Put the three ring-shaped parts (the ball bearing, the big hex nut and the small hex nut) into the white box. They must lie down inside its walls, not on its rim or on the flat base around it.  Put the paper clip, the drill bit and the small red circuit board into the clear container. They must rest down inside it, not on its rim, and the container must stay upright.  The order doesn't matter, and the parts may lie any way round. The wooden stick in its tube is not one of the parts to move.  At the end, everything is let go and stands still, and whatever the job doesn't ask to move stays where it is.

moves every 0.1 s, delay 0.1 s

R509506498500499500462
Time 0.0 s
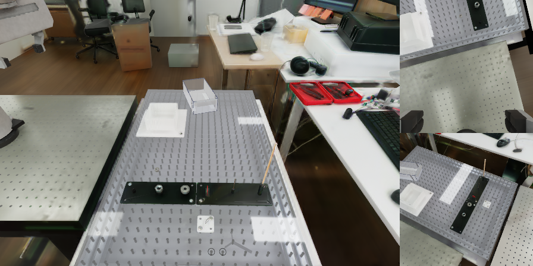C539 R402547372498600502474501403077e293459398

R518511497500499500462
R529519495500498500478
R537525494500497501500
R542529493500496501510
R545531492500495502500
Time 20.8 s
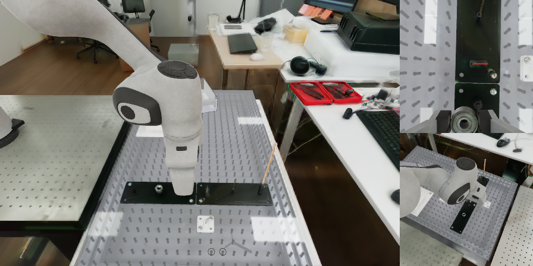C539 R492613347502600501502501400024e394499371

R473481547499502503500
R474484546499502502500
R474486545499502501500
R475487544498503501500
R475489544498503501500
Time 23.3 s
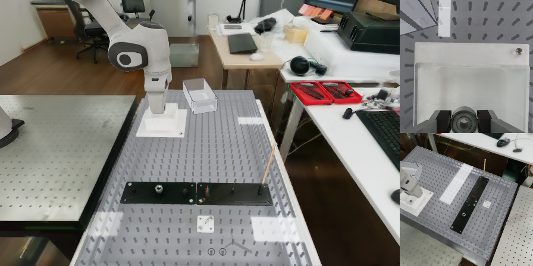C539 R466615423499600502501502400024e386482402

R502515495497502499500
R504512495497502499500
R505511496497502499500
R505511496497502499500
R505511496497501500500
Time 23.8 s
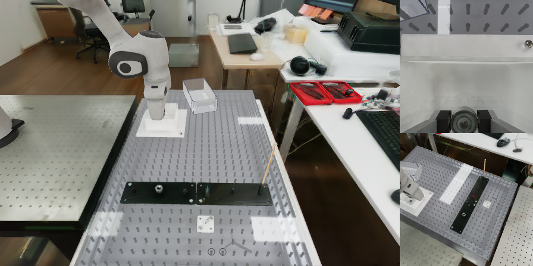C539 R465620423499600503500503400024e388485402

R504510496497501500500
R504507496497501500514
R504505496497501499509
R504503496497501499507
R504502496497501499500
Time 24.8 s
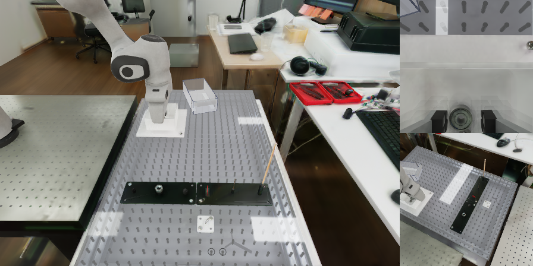C539 R466623422500600501499501400031e390487402

hold
hold
hold
hold
hold
hold
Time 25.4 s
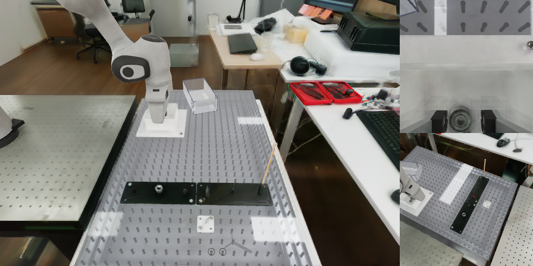C539 R466623422500600500499500400031e390488403

hold
R500488500
R500477500
R500459497
R499444495
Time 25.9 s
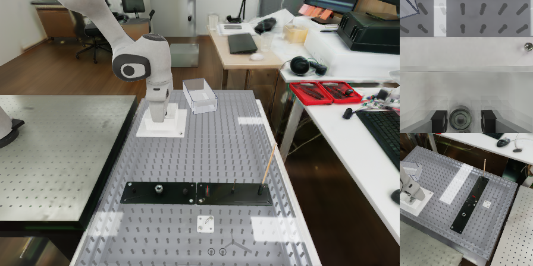C539 R467621422499600500499500400031e389486403

R498450481
R496462467
R493478455501500500512
R492490449501500500512
R493495449502500500506
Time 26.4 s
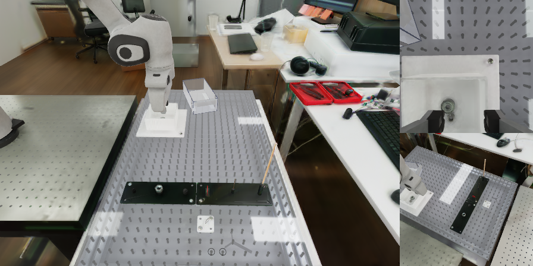C539 R470608413500600499497499400041e384479399

R494496452
R496495454502500500500
R496494456
R497494457
R498494457502500499500
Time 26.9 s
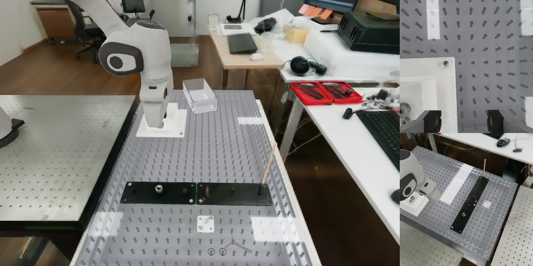C539 R470608394499600498495498400043e384479391

R499494456
R500494456503501499500
R502495456503501499500
R503496457503501500500
R503498457503501500500
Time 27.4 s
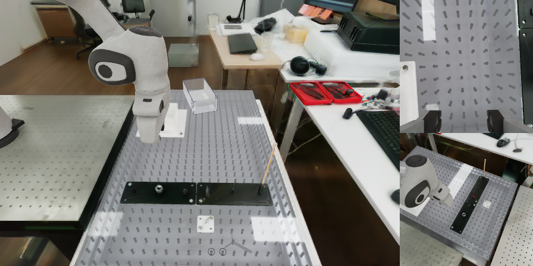C539 R471607376500600497493497400043e383479385

R505501458504500500500
R505505458504500500500
R506507457504500499500
R507510457504501499500
R507512457504501499500
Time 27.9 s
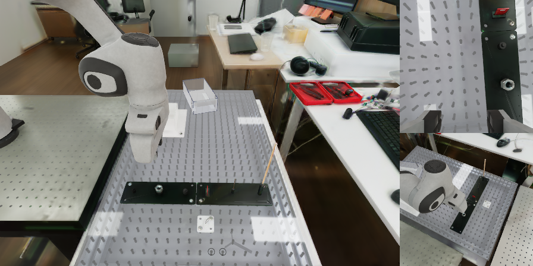C539 R471606358499600497491497400043e384481378

R508516459503501499500
R508518462503500499500
R507516474503500499500
R507521484504500499500
R506523492504500499500
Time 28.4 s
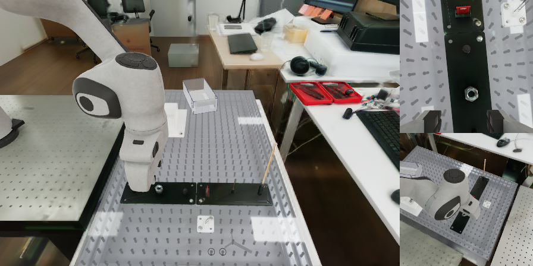C539 R473611343499600497489497401043e386486372

R506525495504499499500
R505522496503499499500
R505519497503499498500
R505516498503500498500
R505514499503500497500
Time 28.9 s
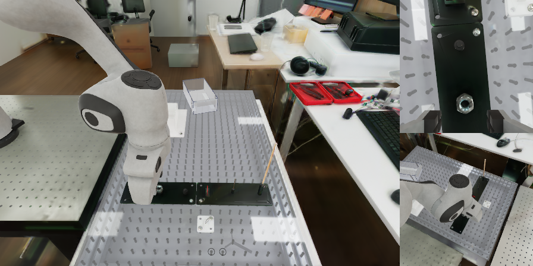C539 R473618341497600498489497401043e390491370

R505513499503500497500
R505513500503500496500
R505512500503499496500
R505512500502499496500
R505509500502499496500
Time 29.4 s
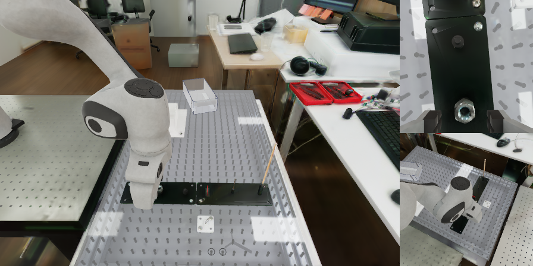C539 R473622341496600498489498401043e391494369

R506506499502500496500
R506504499502500496500
R506502500502500496500
R505502500502500496500
R504503500502500496500
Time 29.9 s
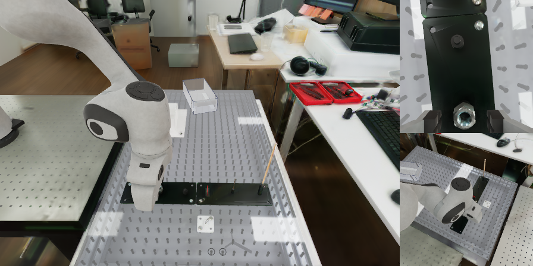C539 R473623341496600498489498401043e392495369

R503503500502499497500
R502502500502499498500
hold
hold
hold
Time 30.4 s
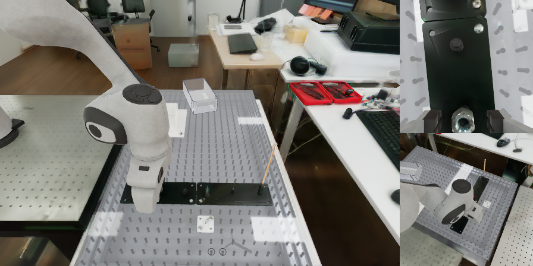C539 R474624340499600500490500401043e392495369

R501499502
hold
hold
hold
hold
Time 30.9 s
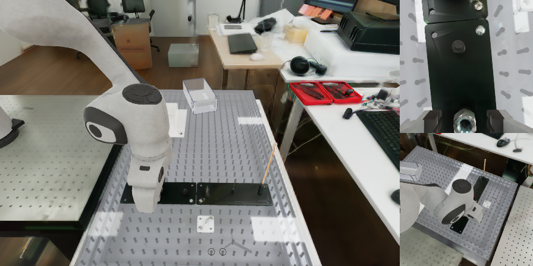C539 R474624341500600501490500401043e392495368

hold
R499500500500500500494
R499500500500500500494
R499500500500500500487
R499500500500500500487
R499500500500500500487
R499500500500500500489
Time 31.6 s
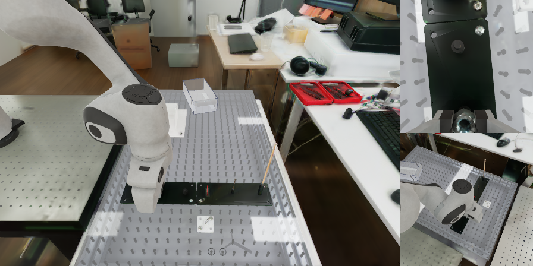C539 R474624341500600501490501401019e392495368

R499500500500500500494
R499500500500500500489
R499500500500500500494
R499500500500500500494
R499490500500500500494
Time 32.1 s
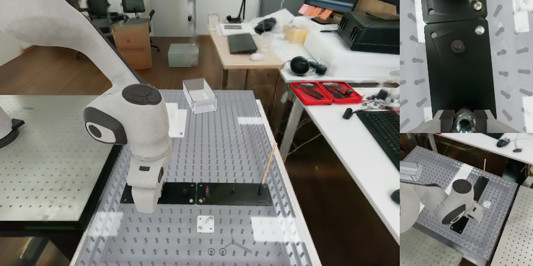C539 R474624341500600501490501401018e392495368

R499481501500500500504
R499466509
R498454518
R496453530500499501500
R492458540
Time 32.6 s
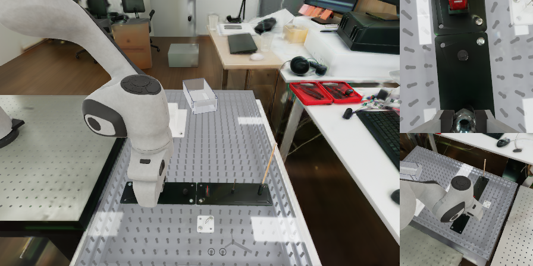C539 R476618342502600501491501400018e390492370

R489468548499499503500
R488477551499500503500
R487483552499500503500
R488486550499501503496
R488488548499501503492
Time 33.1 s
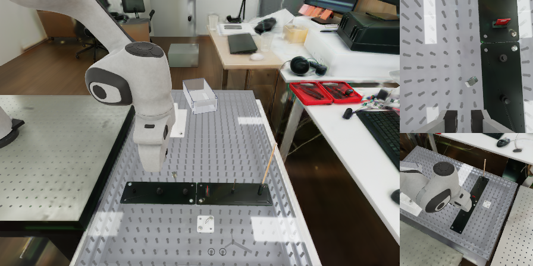C539 R476609359502600502494502400006e386484377

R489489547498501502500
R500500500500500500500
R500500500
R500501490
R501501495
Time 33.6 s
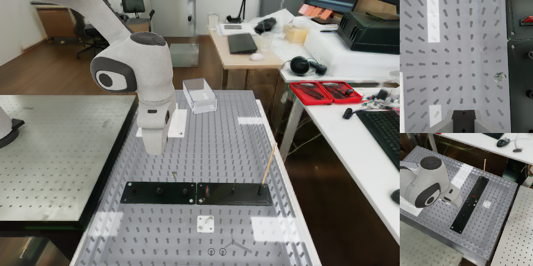C539 R475608369501600502495502400000e385482381

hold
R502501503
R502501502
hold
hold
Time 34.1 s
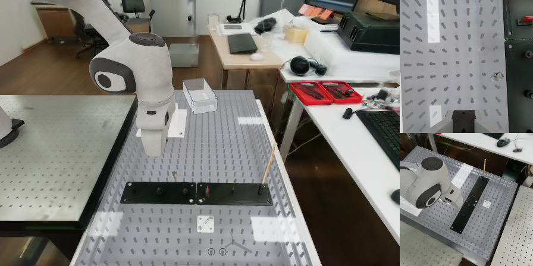C539 R475608368501600503495503400000e385482380

hold
R504503494499507501533
R507504487499515501533
R510506481499522501521
R511507478499526501500
R511508479500528502500
R511508482500528502500
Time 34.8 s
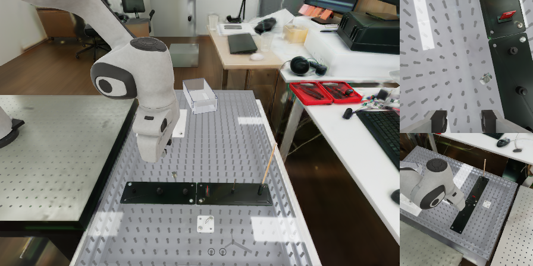C539 R477609363502600502475502403032e387484379

R511509484500528502500
R511509485500529503500
R510510486500529503500
R510511487500529503500
R508514490500529503500
